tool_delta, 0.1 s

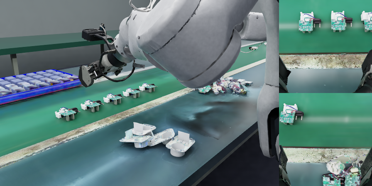R 215 203 1154, -57 62 54, 69 0 72, 120. L -131 200 789, -57 62 54, 69 0 72, 119. Camera 355, 0 31 95, 100 0 0

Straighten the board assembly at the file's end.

done
